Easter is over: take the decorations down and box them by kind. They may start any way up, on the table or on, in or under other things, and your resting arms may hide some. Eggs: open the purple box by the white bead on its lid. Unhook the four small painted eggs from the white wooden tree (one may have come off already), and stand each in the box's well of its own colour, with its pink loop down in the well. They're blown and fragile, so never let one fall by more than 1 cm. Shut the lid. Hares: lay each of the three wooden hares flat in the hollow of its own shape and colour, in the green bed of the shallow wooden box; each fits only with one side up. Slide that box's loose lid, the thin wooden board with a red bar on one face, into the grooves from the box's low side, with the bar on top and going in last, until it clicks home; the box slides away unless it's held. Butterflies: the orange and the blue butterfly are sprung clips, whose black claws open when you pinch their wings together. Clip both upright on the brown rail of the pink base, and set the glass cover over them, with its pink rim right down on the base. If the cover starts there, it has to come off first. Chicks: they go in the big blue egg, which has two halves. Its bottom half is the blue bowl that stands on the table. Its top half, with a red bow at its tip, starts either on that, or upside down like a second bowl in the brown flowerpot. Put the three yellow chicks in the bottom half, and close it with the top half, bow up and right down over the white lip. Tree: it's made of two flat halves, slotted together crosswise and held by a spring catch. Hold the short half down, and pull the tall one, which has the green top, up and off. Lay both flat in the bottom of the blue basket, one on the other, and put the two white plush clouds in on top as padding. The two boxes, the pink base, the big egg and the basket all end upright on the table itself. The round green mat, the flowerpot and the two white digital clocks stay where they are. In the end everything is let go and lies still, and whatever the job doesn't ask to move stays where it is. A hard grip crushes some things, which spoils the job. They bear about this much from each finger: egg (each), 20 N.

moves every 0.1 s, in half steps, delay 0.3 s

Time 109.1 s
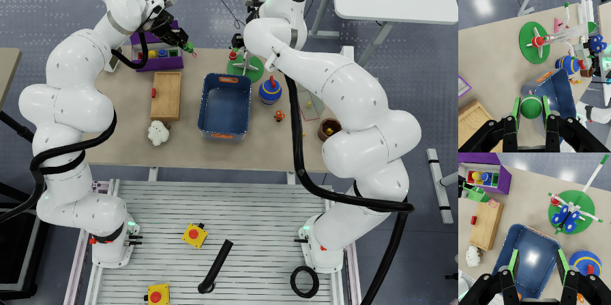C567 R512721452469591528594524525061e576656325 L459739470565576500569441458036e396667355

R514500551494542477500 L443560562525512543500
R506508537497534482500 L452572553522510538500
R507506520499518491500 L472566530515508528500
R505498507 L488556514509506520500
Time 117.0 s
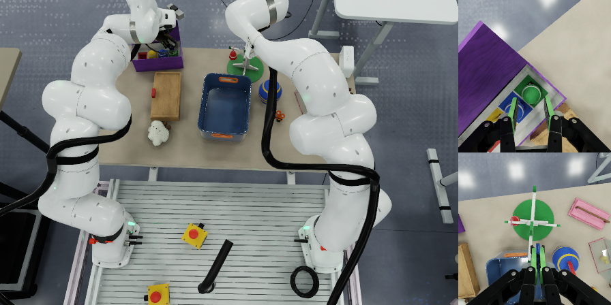C567 R524723471504597525599499487006e565671345 L437764489517597520576500436044e404675362

R574552514497450502494
R571554514500450503494
R568560513500450503494
R566564514501450504494
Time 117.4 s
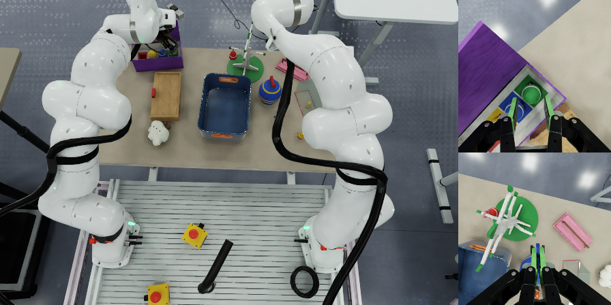C567 R543731475496598522597499523006e573669346 L437764489517597520576500436044e404675362

R565568516502452503494
R561572518503452505494
R551574513503458505494
R546572514503462505494
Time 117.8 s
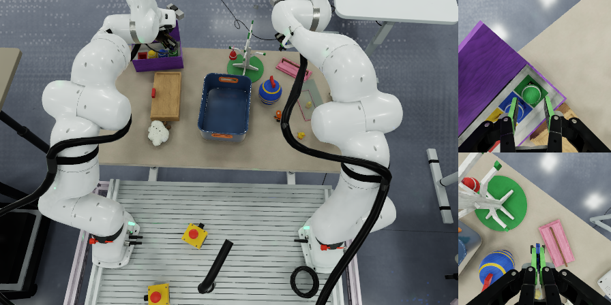C567 R558745478487598518582500557006e580669349 L437764489517597520576500436044e404675362

R529560509504472502494
R513548505504482502494
R500522503503490500494
R497504500
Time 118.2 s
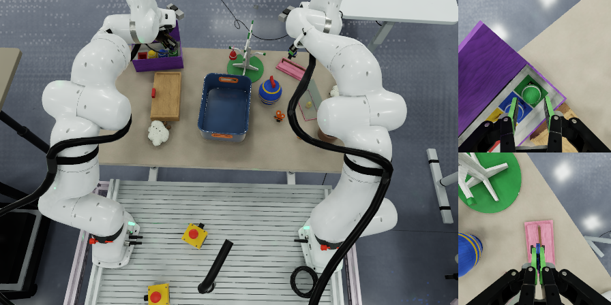C567 R570760480480597515562501579006e585673354 L437764489517597520576500436044e404675362

R498494501
R500496500
hold
R497496500
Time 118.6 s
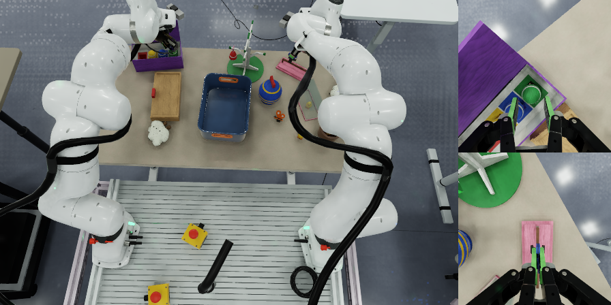C567 R571765481479597515557500582006e586675355 L437764489517597520576500436044e404675362

hold
hold
hold
hold
hold
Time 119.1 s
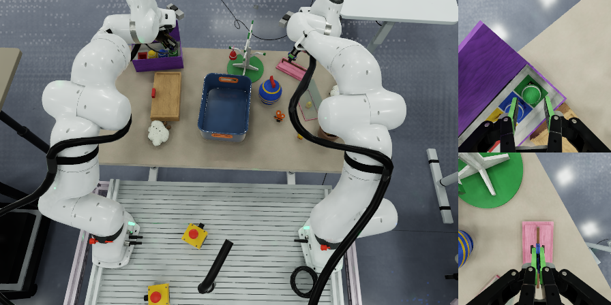C567 R570765481479597515557500583006e586675355 L437764489517597520576500436044e404675362

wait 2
R501506502
R502512503
R502522503
R501526504
R498528504
R498528504
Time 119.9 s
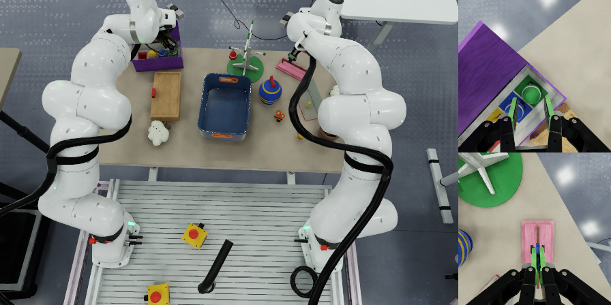C567 R571766481479597514557500582006e586675356 L437764489517597520576500436044e404675362

R500518503
R500508503
R498508501
R498508501
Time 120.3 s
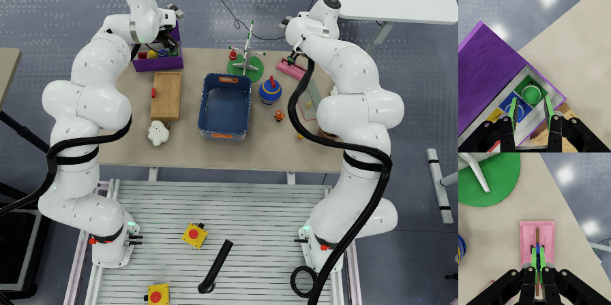C567 R571771481479597515557500582006e586676357 L437764489517597520576500436044e404675362

R498506501
R498506501
R498506501
R498506501
R498506501
R498506501
R498506501
R498506501
R498506501
R498508501500500500540
R498512501500500500540
R498514501500500500540
R501504502501500502540
R500496500501500502532
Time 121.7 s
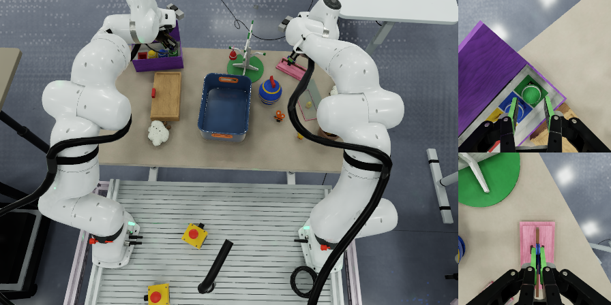C567 R571772481479597515557500582013e586677357 L437764489517597520576500436044e404675362

R500494500500500500523
R500494500500500500513
R500494500
R507470495
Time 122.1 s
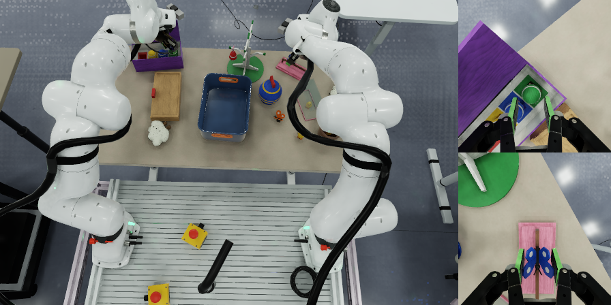C567 R571774481478597515557500582051e586677358 L437764489517597520576500436044e404675362

R510448493
R511436480499504498500
R510444473500506497500
R489454446503518493500
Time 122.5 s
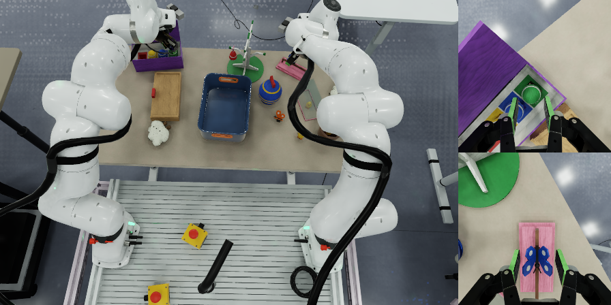C567 R571771481478596515557500582059e586676356 L437764489517597520576500436044e404675362

R471456425506530491500
R449460414510534490500
R442464421511538492500
R444474437511538492500
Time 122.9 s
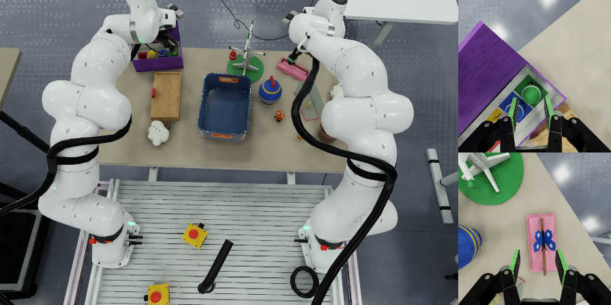C567 R570759474482597518565498576059e586668347 L437764489517597520576500436044e404675362

R442476448511536492500
R441480458513534494500
R445482463513534494500
R445486470514534495500
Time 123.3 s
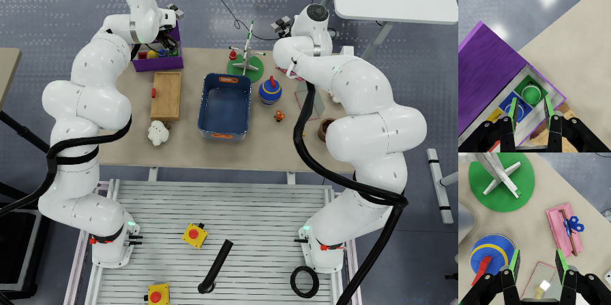C567 R557752459493596528582489556059e582656330 L437764489517597520577500436044e404675362

R441488475514532495500
R439490482515532497500
R438490485515532497500
R435492492518534497500
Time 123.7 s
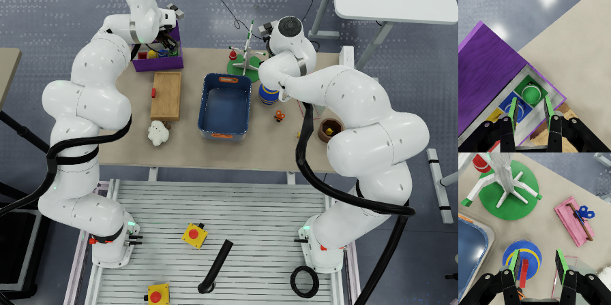C567 R544748451504593537593483533059e580654323 L437764489517597520577500436044e404675362

R431494499518534497500
R424502510520536498500
R421504519522538499500
R416512537527538500500
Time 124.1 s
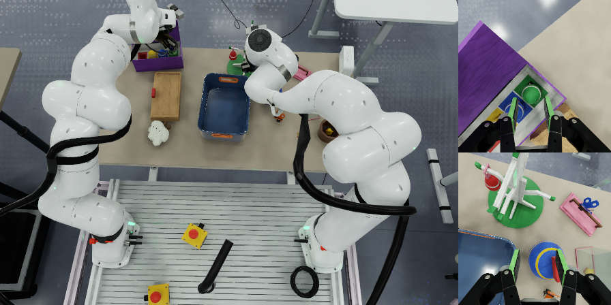C567 R530747448515588545598480507059e576654322 L437764489517597520577500436044e404675362

R415520550530540501500
R427532571530538501500
R438536583528536502500
R464538591527530503500
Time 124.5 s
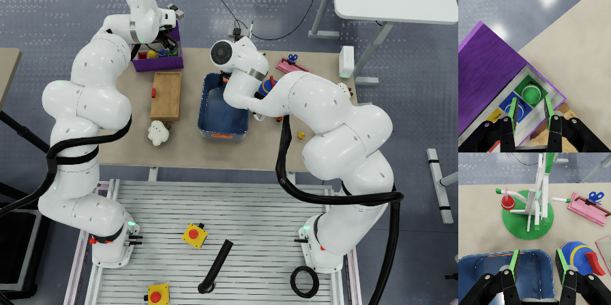C567 R512749452527580554596483477059e564661328 L437764489517597520577500436044e404675362

R480542590527526503500
R496534571521518502500
R503526557514512500500
R504506527506506501500
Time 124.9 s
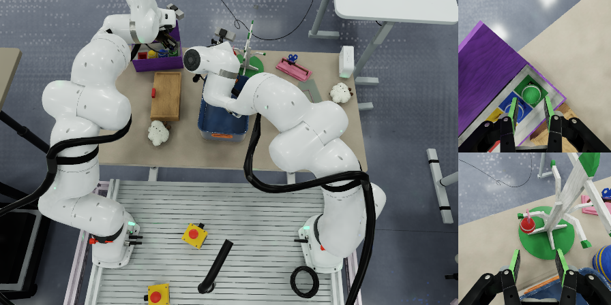C567 R501758468539569560587492452059e548677340 L437764489517597520577500436044e404675362

R502496510
R499494498
R499496498
hold
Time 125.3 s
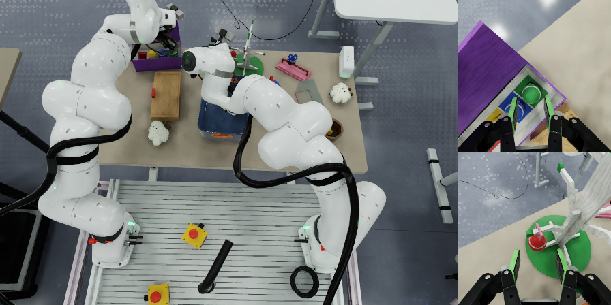C567 R502763478544565563583497445059e544687345 L437764489517597520577500436044e404675362

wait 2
R509510513504500502491
R518522526506500505491
R521530534505500504494
R516528530
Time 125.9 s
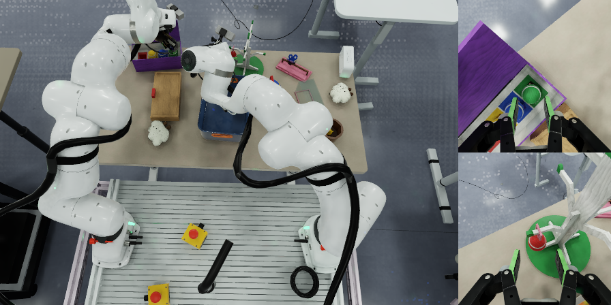C567 R502763478543565563583497445058e544687346 L437764489517597520577500436044e404675362

R507516520
R504514517
R505506511
R500502507
